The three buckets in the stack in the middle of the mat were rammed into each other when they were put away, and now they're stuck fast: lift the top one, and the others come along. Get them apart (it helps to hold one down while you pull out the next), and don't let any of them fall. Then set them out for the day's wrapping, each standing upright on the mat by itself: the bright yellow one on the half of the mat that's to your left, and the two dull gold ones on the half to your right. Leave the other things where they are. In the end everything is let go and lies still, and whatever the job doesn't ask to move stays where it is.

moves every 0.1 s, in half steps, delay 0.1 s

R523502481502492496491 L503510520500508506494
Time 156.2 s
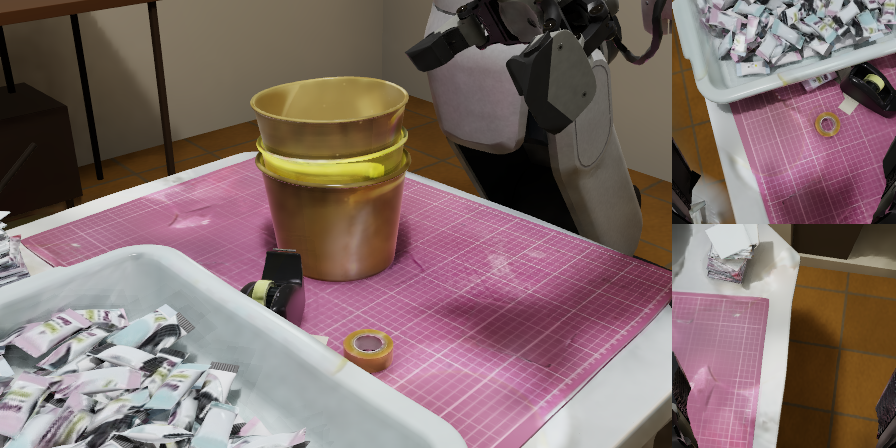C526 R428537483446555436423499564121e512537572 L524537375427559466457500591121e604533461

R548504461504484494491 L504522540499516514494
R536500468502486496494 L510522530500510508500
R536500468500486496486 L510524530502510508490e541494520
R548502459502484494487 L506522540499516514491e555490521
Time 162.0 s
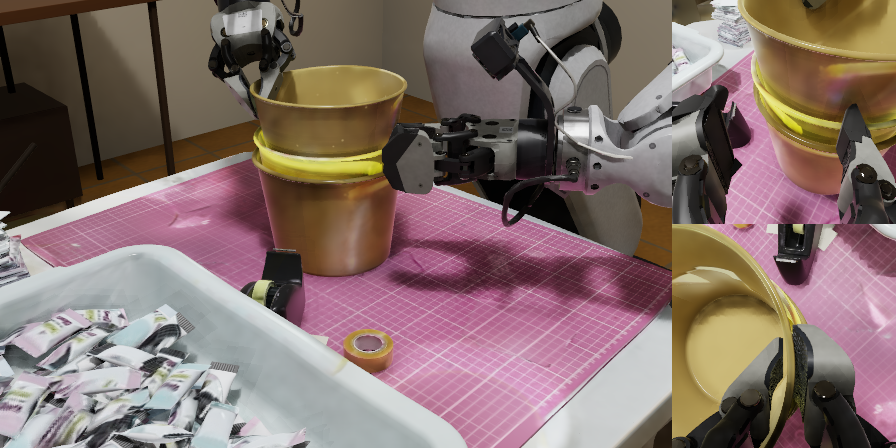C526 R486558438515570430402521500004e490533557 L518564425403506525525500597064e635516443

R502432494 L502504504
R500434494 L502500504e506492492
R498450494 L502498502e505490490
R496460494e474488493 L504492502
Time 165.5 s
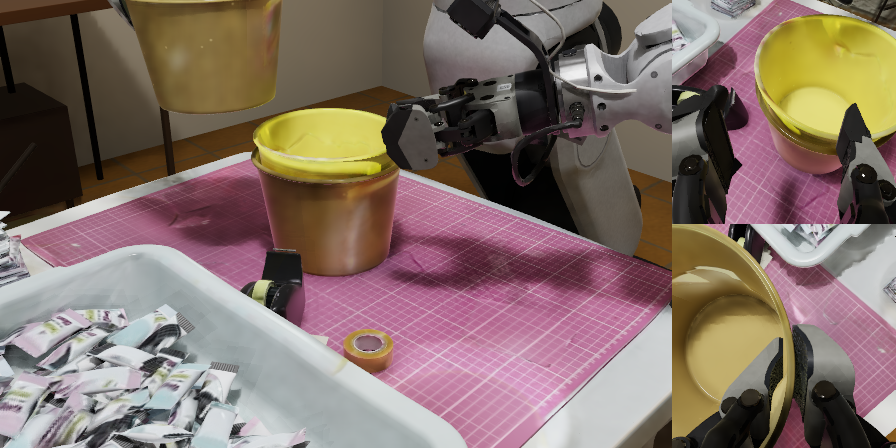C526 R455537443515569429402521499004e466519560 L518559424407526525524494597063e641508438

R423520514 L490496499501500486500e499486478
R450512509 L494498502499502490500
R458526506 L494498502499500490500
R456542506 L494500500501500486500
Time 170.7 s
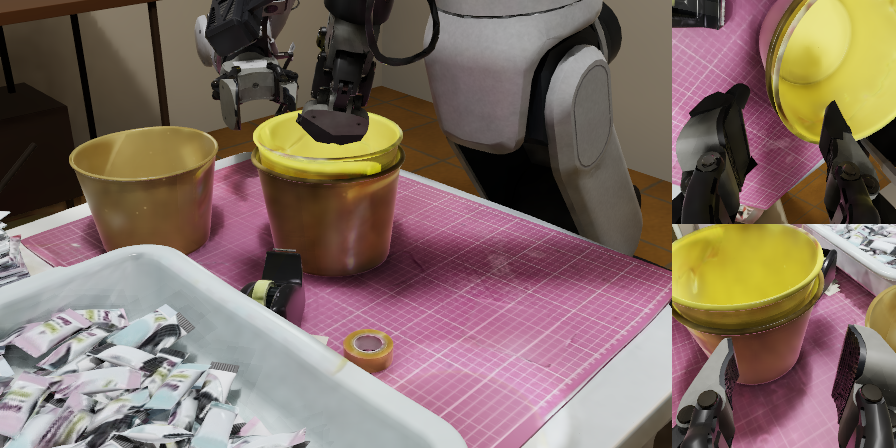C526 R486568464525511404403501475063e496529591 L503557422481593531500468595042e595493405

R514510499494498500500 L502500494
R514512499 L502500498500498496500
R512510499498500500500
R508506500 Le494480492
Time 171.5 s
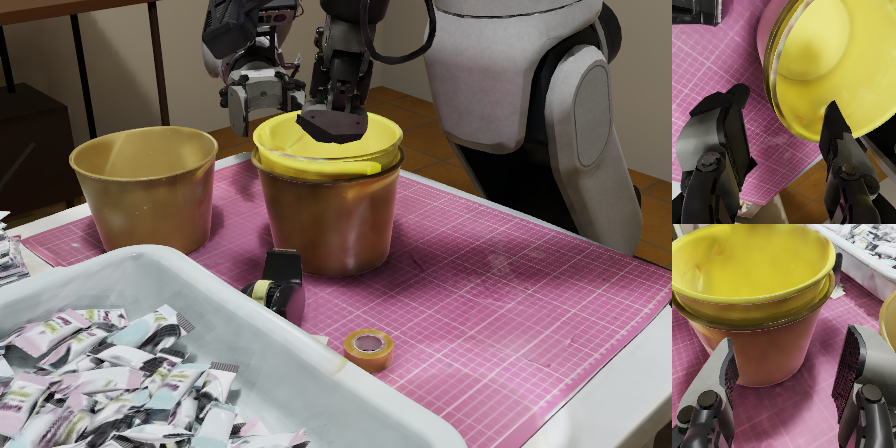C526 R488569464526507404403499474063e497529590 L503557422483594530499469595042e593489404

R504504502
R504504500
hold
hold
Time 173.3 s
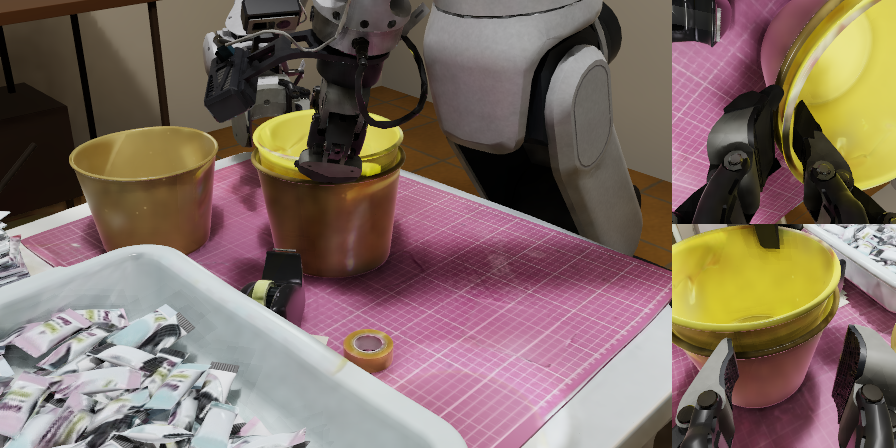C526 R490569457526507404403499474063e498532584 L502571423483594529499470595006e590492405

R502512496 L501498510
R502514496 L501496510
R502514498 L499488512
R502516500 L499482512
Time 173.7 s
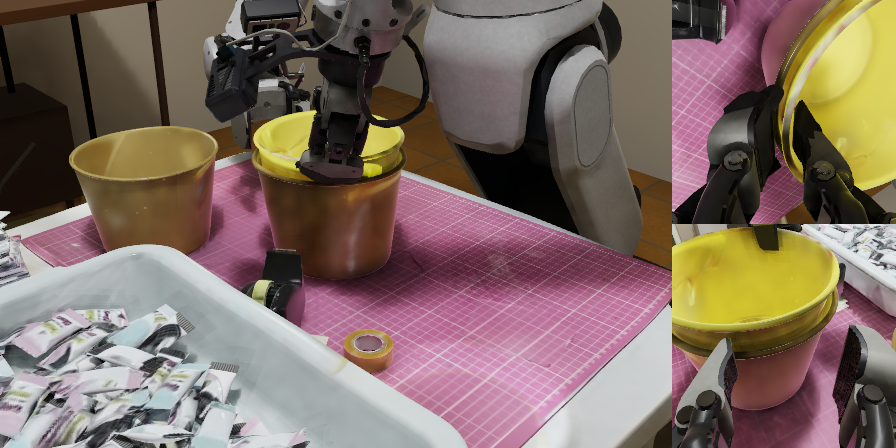C526 R490570456526505404403499474064e498532583 L503571422483594528498471596006e590492405

R502514500 L497470514
R500514500 L497462512
R498512500 L493448512
R498508500 L493438510
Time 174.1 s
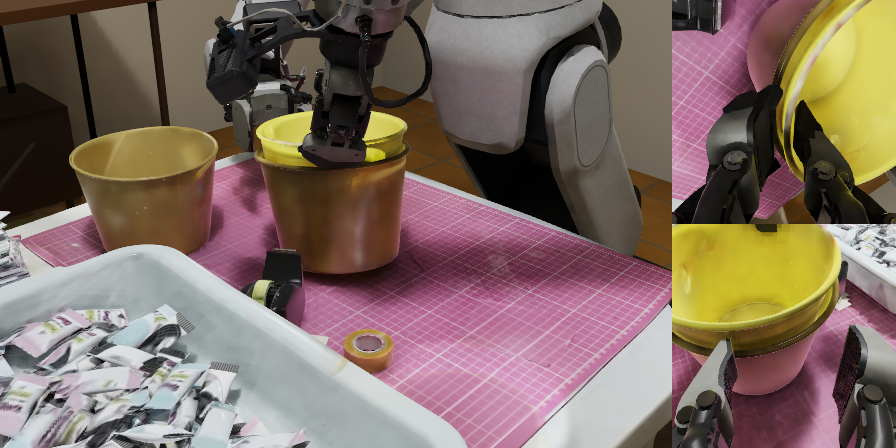C526 R490571456526506404404500474064e498532583 L503566423484594529498471596007e591490404

R496502502 L492426506502502502493
R496500504 L494426502502500502492e503460486
R496496502 L494450498500500502494e501464488
R496490504 L498464496498500502495
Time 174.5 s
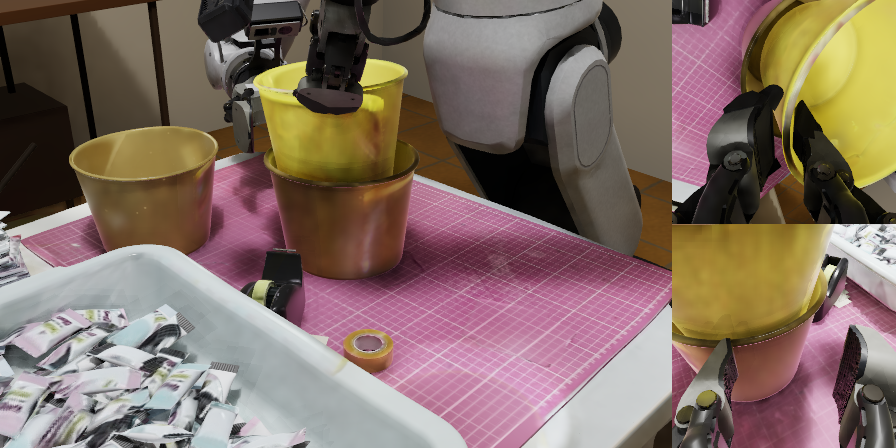C526 R490571456526507404404499474064e498532583 L502553424483594531499469595006e592485402

R496486506 L500466500500500500495
R496486508 L500464498
R496490508 L498470498
R496492506 L498478498e502470492
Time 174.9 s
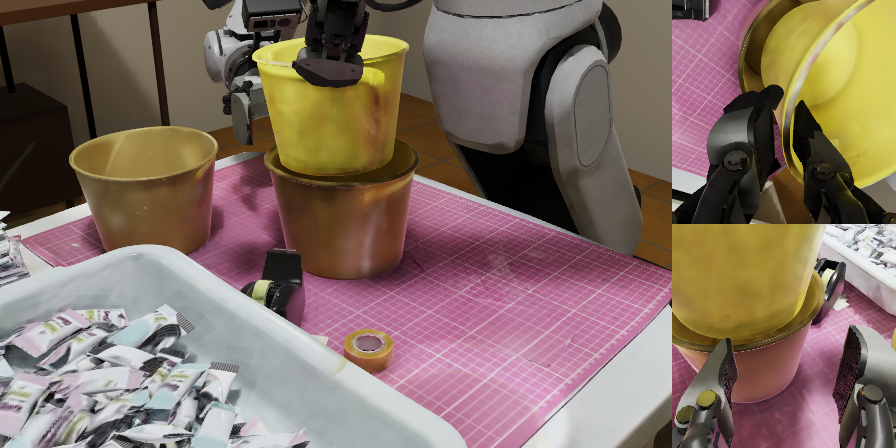C526 R490569457526507404403499474064e498532585 L502547424484594531499469595006e592481401

R496486508 L498474498e500464492
R495480510 L502466496
R496486508 L500476498
R498494504 L500492498
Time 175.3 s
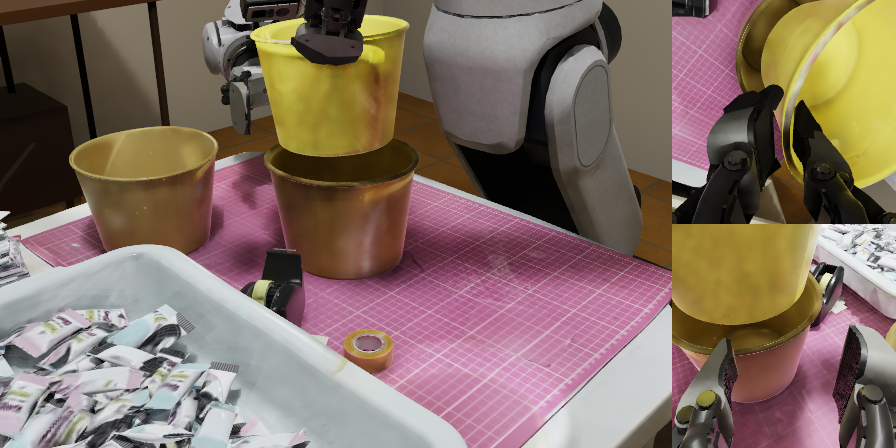C526 R489566458526507404403499474064e498531587 L502542424483594531499469595006e592477400

hold
hold
hold
hold
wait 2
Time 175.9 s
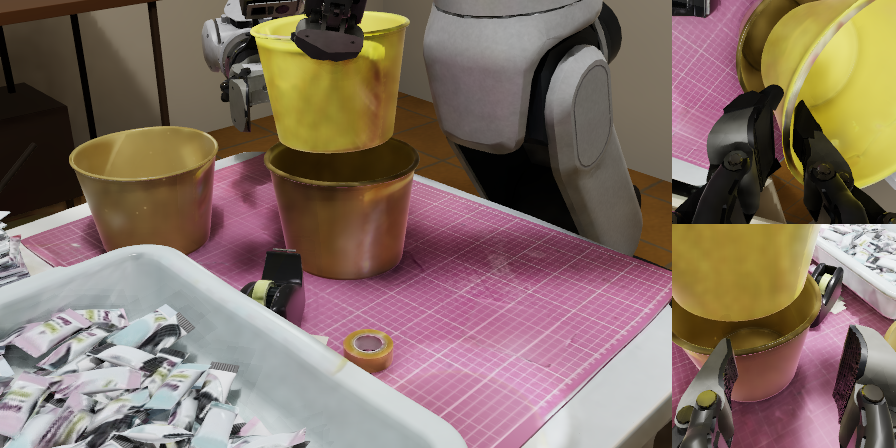C526 R489565458526507404403499474064e498531587 L502541424483594530499469595006e592476400

hold
R500500500504502498500 L519500479
R498500498506504496500 L540500456
L536500460
R500498496508504498500 L534500462
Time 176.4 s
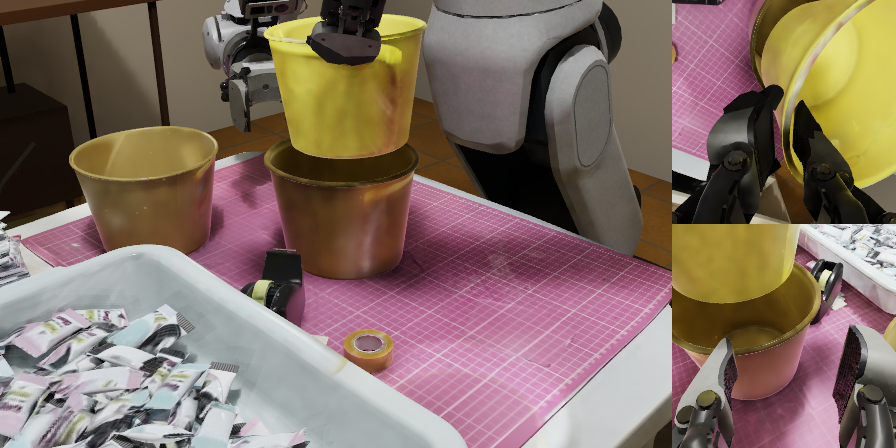C526 R489565459525509404403501475064e498531588 L507541418483594530499469595006e598475400

R500498494512506495500 L542500456
R500494494510508495500 L551500443e544476500
R500498496506506498500 L532500464e528476498
R502498496506506496495 L532500462
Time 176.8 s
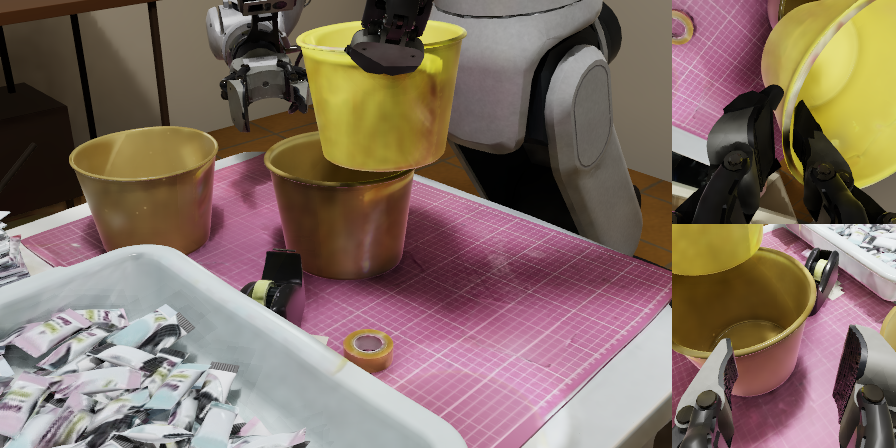C526 R489565458521516404402505479064e500531589 L515541409483594530499469595006e605472400

R500498494510508495495 L542500456
R502494494512508495500 L551502441
R502494496508504496500 L532504464
R502496496508504496500 L532508464
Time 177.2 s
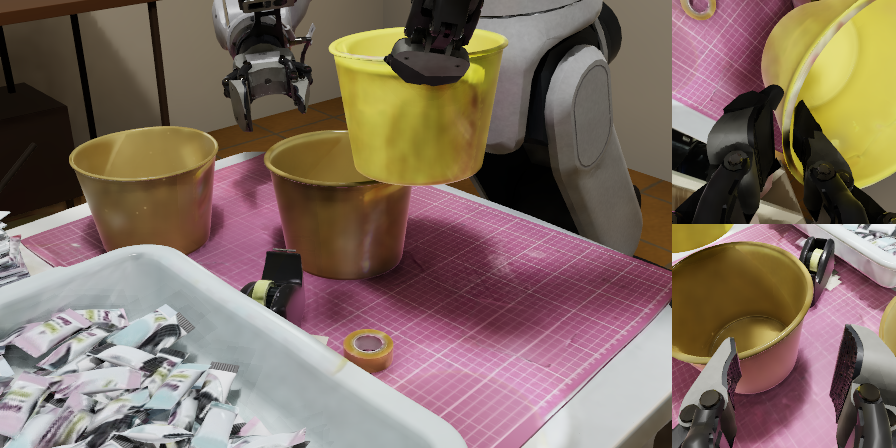C526 R489565457517522404402508484060e502531589 L522541401483594530500469595006e610470400

R500498494510508495500 L542512458
R502494492510508493500 L553516443
R502496496506504496500 L534512466
R500496496508506496500 L530526470
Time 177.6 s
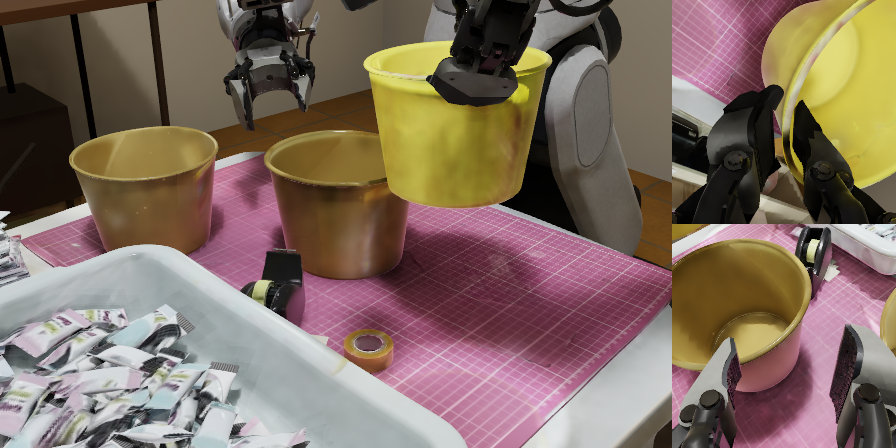C526 R489565456514527405401512489060e503531589 L530543393483594530500469595006e614470401

R500500496512508495500 L532540466
R502494492512508495500 L544550456e508498502
R502496496506504496500 L527530472e504494500
R502494496506504496495 L515540485
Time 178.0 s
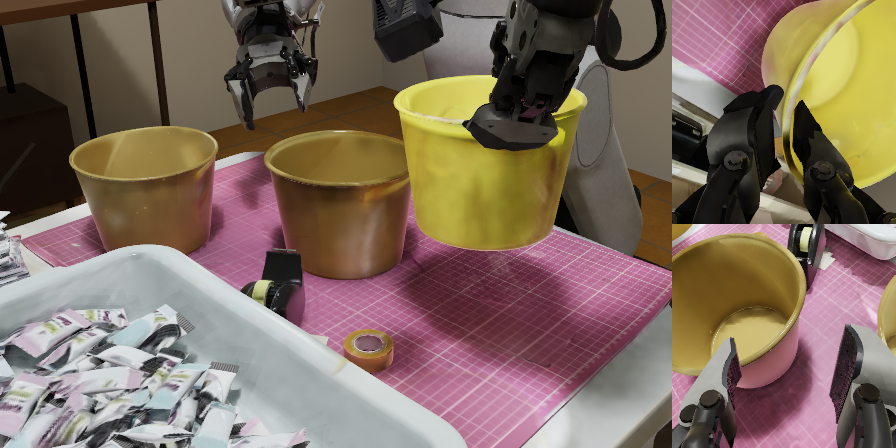C526 R488565456511534407401515494060e505532589 L536550386483594531500469595006e615470401

R500498496512508495495 L506558492
R502494492512508493500 L512570495
R504494492512508493500 L508570500
R502494492514510493500 L502572502
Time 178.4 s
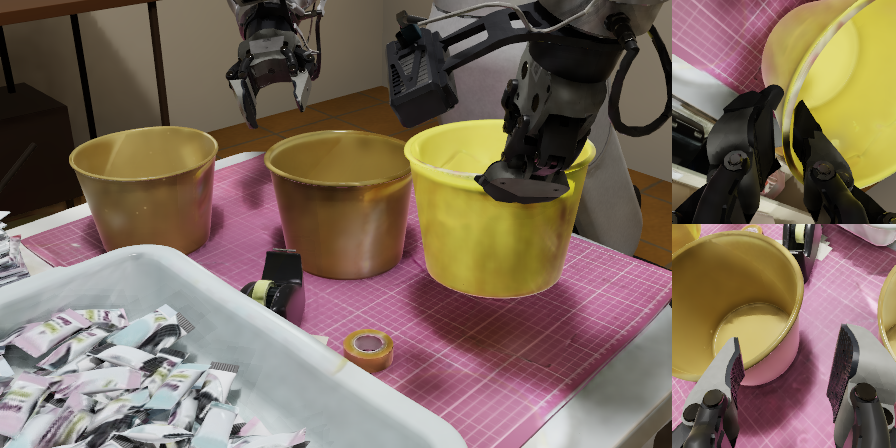C526 R488565455507541409402519500055e506533587 L538560384483594530499469595006e613473401

R504490492510508493500 L502558504
R504490492512508493500 L502550504
R502496492516510493500 L500552502
R503490488516510491494 L504550504
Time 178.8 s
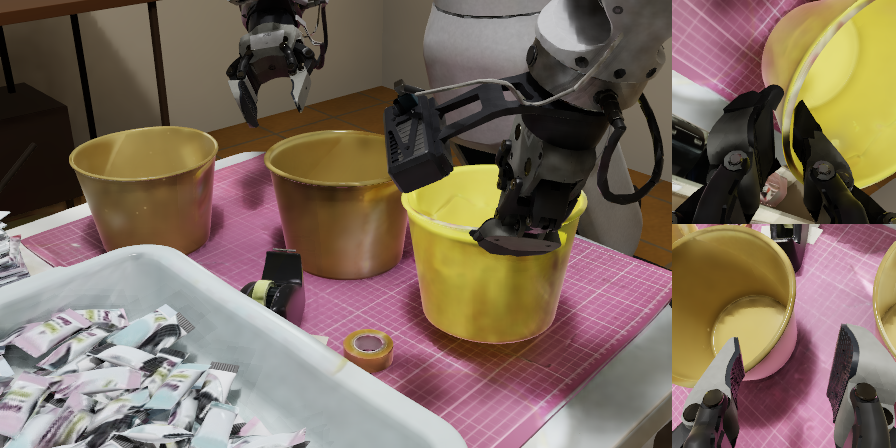C526 R488565454502552414403522511055e508534583 L537573384482594530499469595006e609477401

R503490488518510491494 L504540504
R503488488518512493494 L500522502500500500531
R503490488516512493500 L502514504500502500531
R505490488516510491500 L502506504500502498523
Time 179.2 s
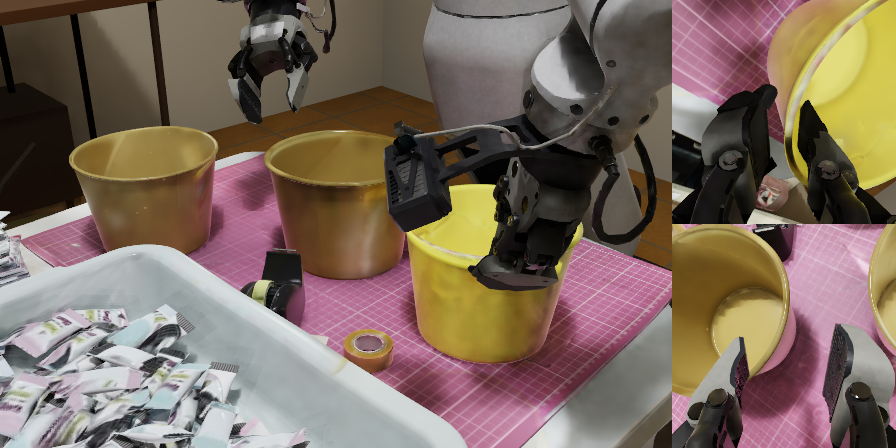C526 R487565453498562421405525521049e509536578 L538578384482594530499469595021e607479401

R503492490518510491500 L502500502500500498506
R503488488516510491500 L500478498
R503490488516510491500 L500456494
R503492488516510493494 L497436488
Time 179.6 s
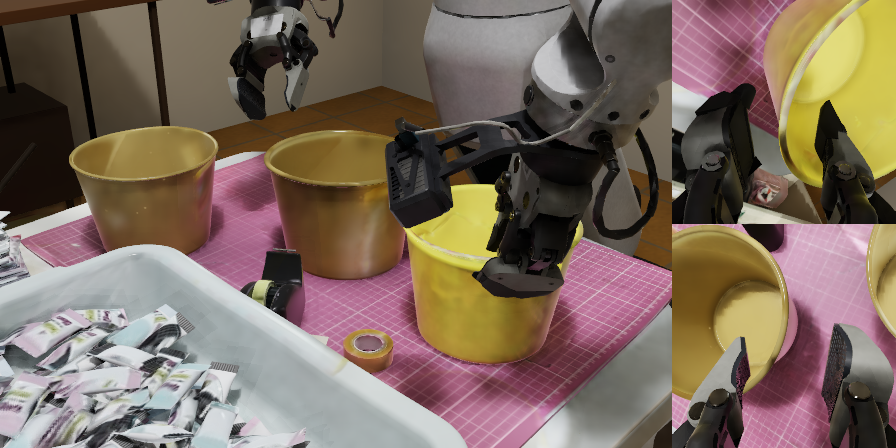C526 R487564452496572430409527532048e509537570 L538575384484594531499469595036e608479401

R503494490514508493494 L497428488e524484501
R505494490512506493500 L497430486e522486503
R504496492512508495500 L495438490500500502525
R504494492510506495500 L498448492500500500525
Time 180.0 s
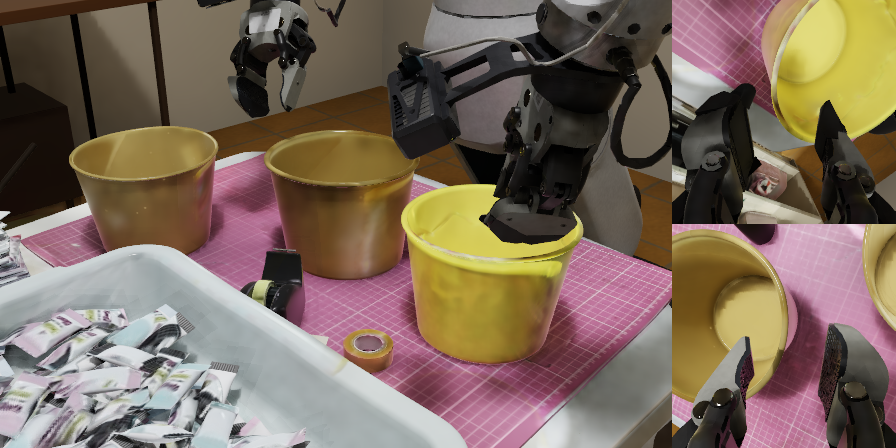C526 R487563450494579439413526542043e508538562 L538561382484594531499469595045e612475401

R506496494508504496500 L498456492498500502515
R504498496506504496500 L498470494
R506498496504502496500e479496491 L500476496500500500526
R504498496504502498500e474496493 L500478498500500500526
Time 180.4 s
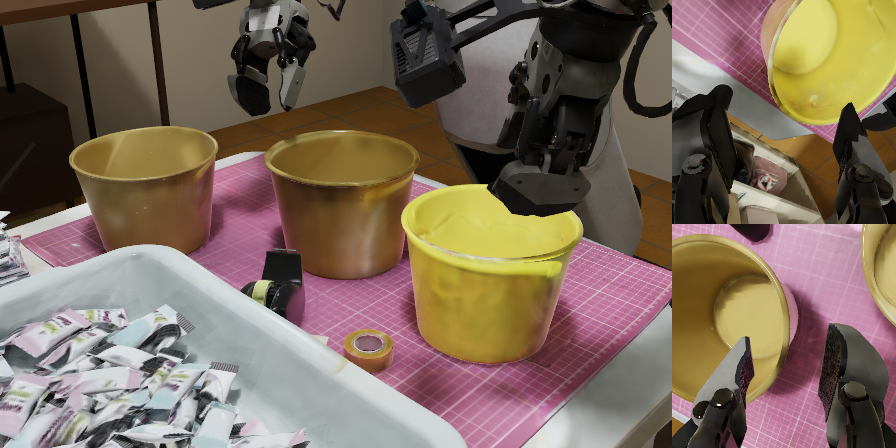C526 R488563449495582442415527545043e507538558 L538554381483594531500469595069e613472401

L500480496500500500516
R502500500504500498500 L500484496
L498486496
R502500500502502498500 L498486498
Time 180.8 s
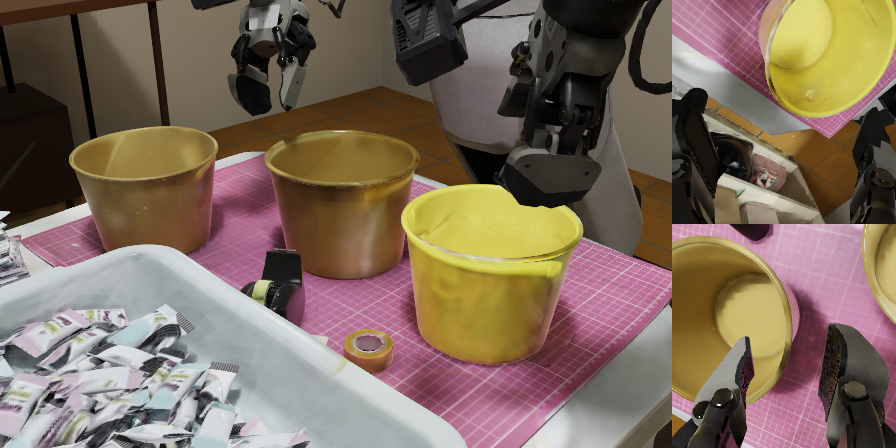C526 R487563449495583444415526546043e503537557 L538550380483594531500469595085e614471401

Re474496497 L500486498e500482498
R502500500504502498500e468494498 L500486498e500480498
R496500500 L502492498
hold
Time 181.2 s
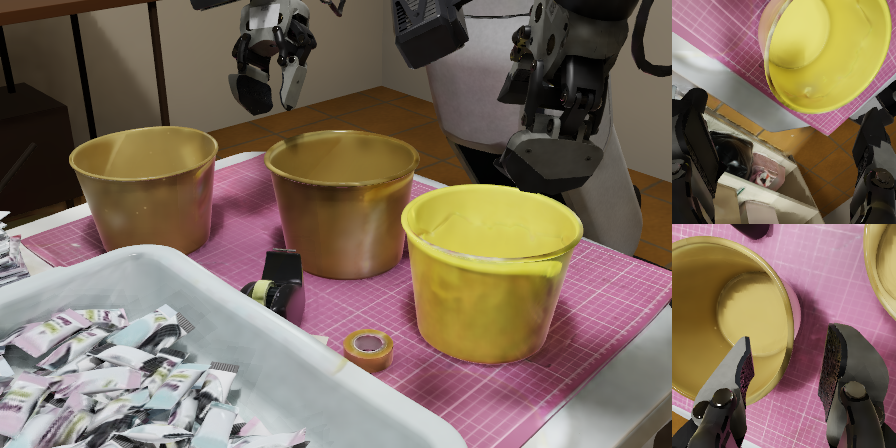C526 R487563449495583445416526548043e501537557 L538548380483594531500469595085e614469401

hold
hold
hold
hold
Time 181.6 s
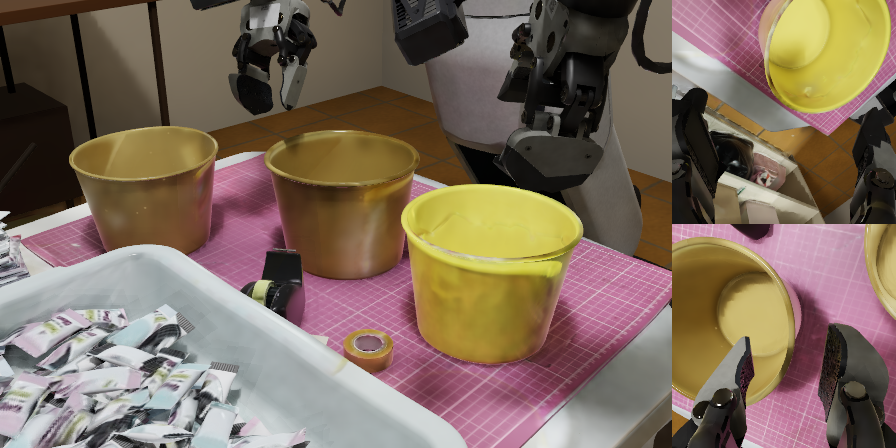C526 R488562449495584445416526548043e501537557 L538548380483594531500469595085e614469401

hold
hold
hold
R506526498
R512552493
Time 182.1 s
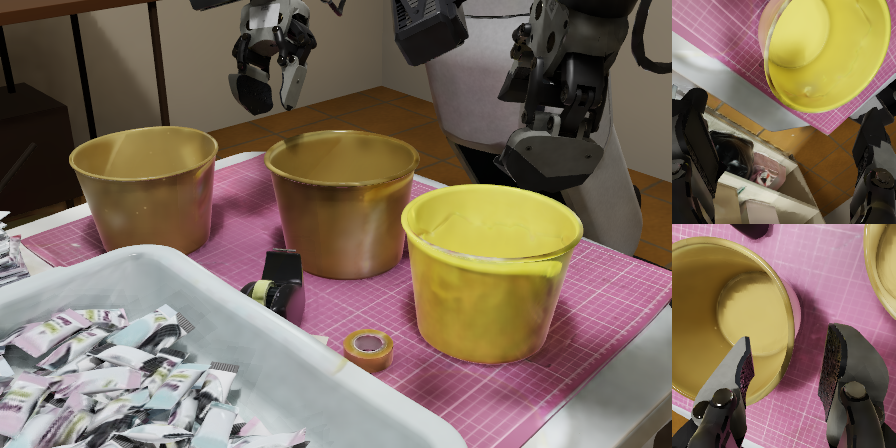C526 R487563449494584445416526548043e501537557 L538548380483594531500469595085e614469401

R516566497
R516560497
R510534497
R510528497500498500485
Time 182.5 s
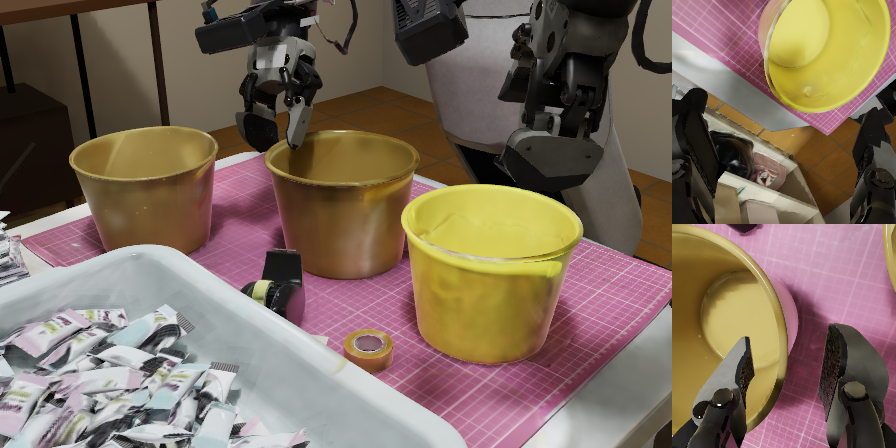C526 R489574448494584446416525548043e503537559 L538548380483594531500469595085e614469401

R508528494498498500485e500500504
R510524499500500498490e498500504
R502510502502500500470
R498502500500500500472
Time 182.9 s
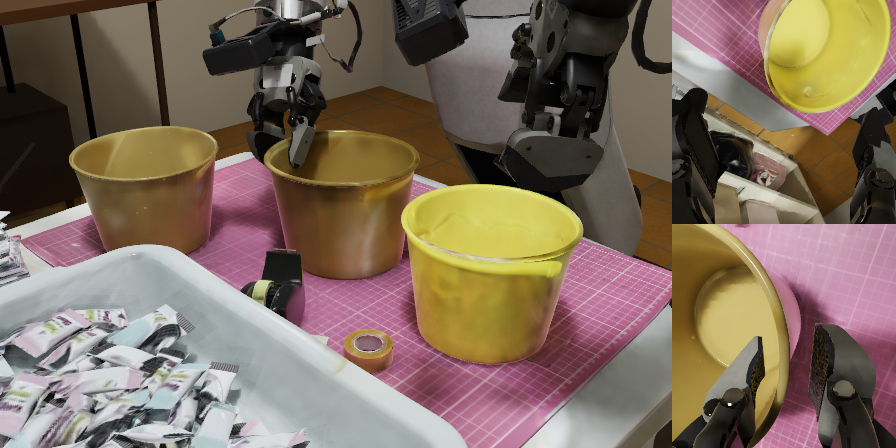C526 R490579447495584446416526548022e504537559 L538548380483594531500469595085e614469401

R498500500500500500484
hold
R500494498
R500488498
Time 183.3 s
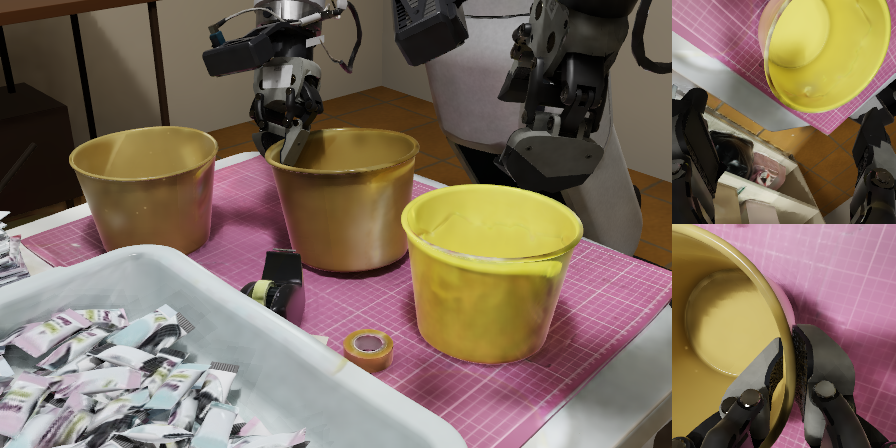C526 R490579448495584446416526548004e503537559 L538548380483594531500469595085e614469401

R500466498
R500448498
R498462494
R498484496
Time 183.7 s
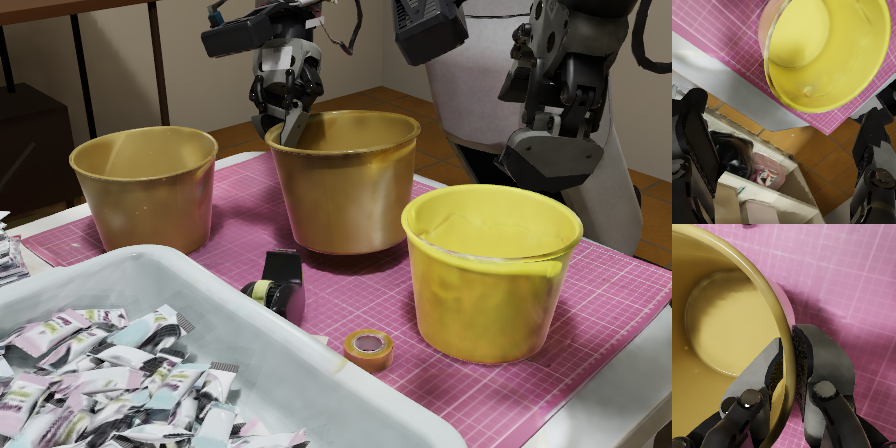C526 R490573448495584446416526548004e502537558 L538548380483594531500469595085e614469401

hold
hold
R494498528
R487498555
R482502573
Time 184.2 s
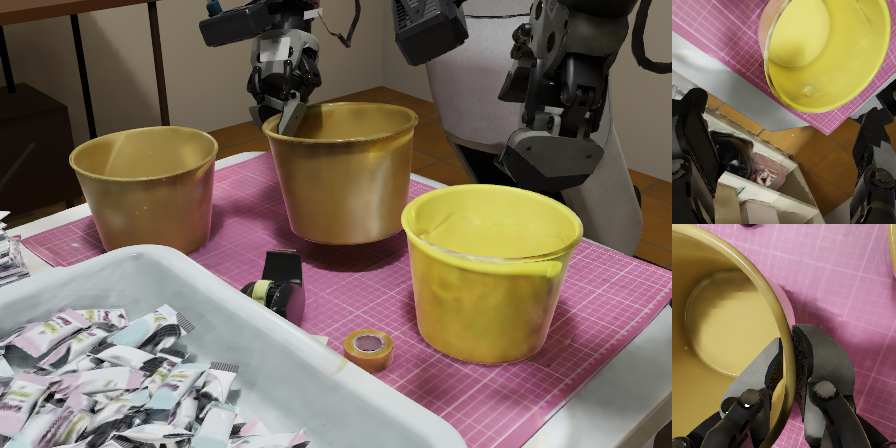C526 R490572451495584445416526548004e502537561 L538548380483594531500469595085e614469401

R482502575
R484502569
R484502567
R484502571
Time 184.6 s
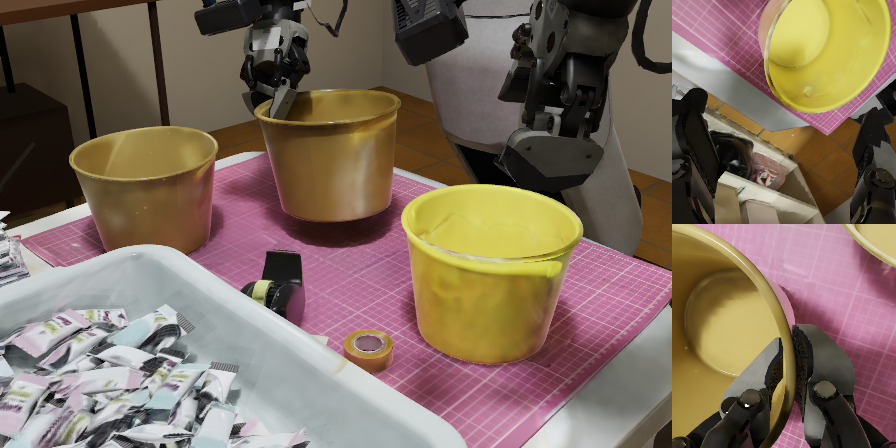C526 R486572464495584446416526548004e501535575 L538548380483594531500469595085e614469401

R487502559e489480563
R487504559e489476563
R484506567
R489508549
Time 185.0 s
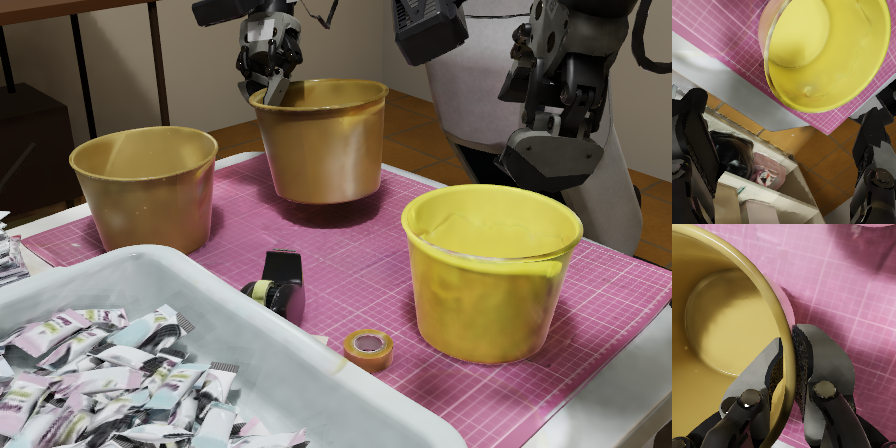C526 R484572476495584445416526547004e500532587 L538548380483594531500469595085e614469401

R494518530
R495524520
R497532518
R499534510
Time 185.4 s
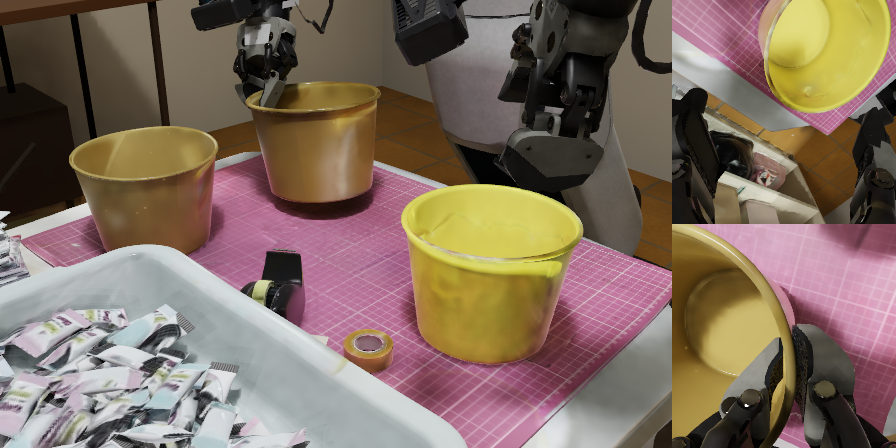C526 R482576483495584445416526547004e501529594 L538548380483594531500469595085e614469401

R500520502500500500532
R502510500500500500532
R504500500500500500524
R502498500500500500507
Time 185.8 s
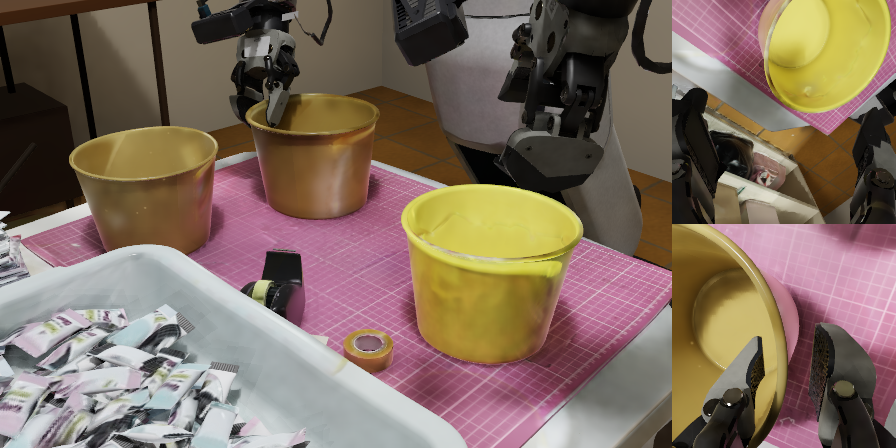C526 R482579483494584446416525548034e502528595 L538548380483594531500469595085e614469401

R500476500
R496454502
R488422503
R484402505
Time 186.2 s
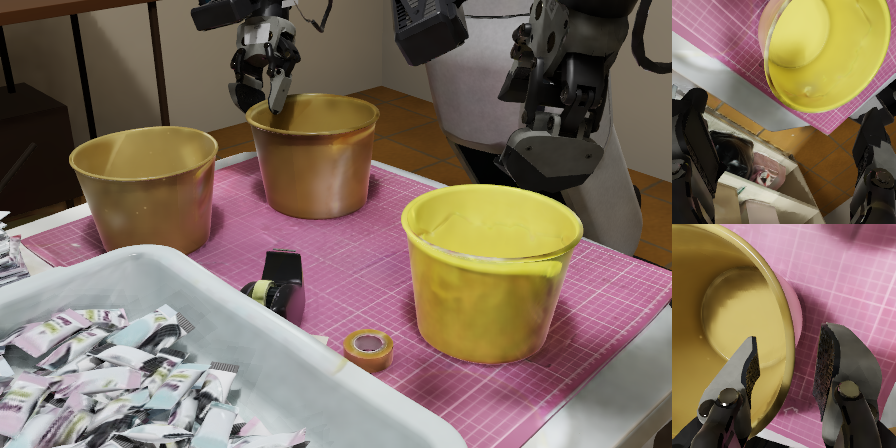C526 R482573484495584446416526548035e500528595 L538548380483594531500469595085e614469401

R482400503496500502525
R482410501496500502525
R486422503498500502540
R486426501498500502528e436476494
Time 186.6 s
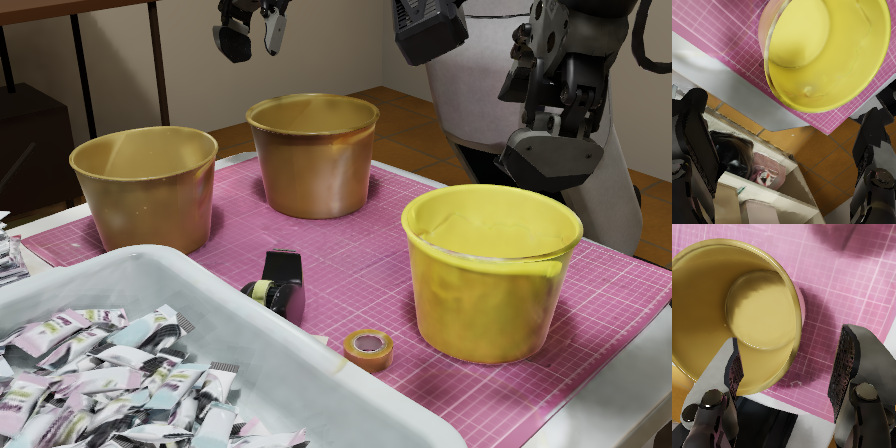C526 R479555486495584446416526548062e494527594 L538548380483594531500469595085e614469401

R492456498498500502516e448478501
R490484501
hold
hold
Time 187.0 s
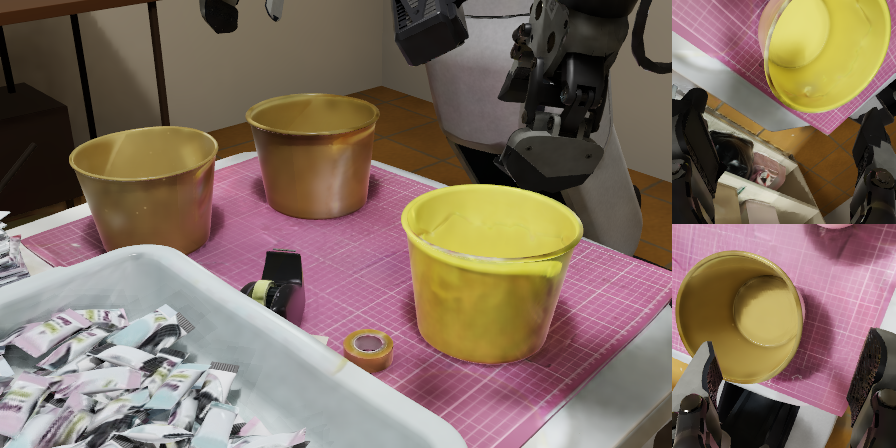C526 R478548486494584445416526548084e487524593 L538548380483594531500469595085e614469401

hold
hold
hold
hold
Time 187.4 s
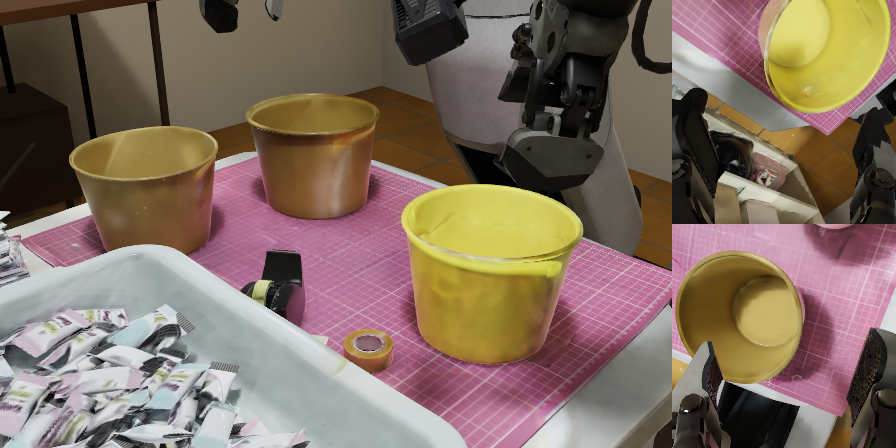C526 R478548486494584445416525548084e487524593 L538548380483594531500469595085e614469401

hold
hold
hold
hold
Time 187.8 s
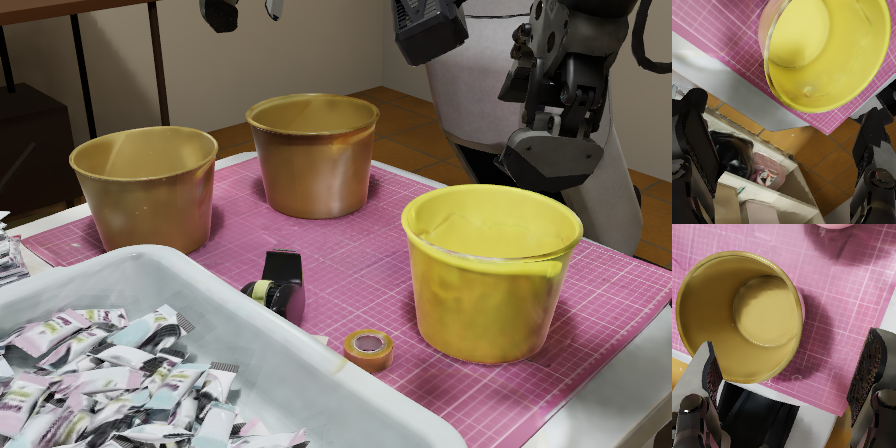C526 R478548486494584445416525548084e487524593 L538548380483594531500469595085e614469401

hold
hold
hold
hold
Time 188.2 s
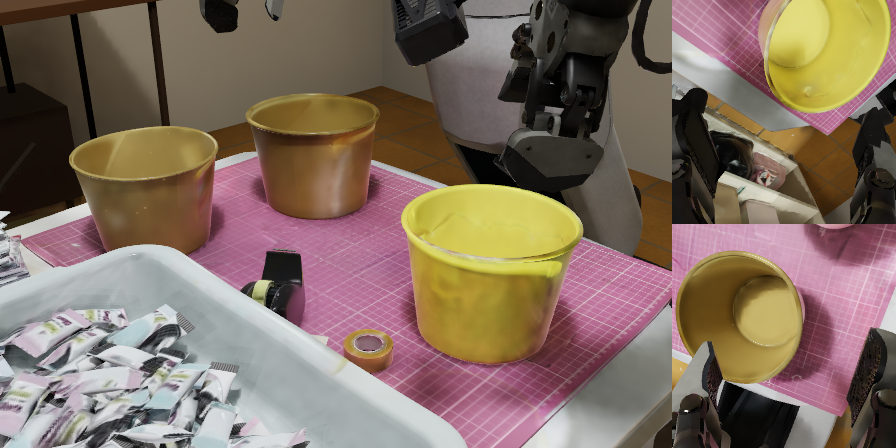C526 R478548486494584445416525548084e487524593 L538548380483594531500469595085e614469401

done
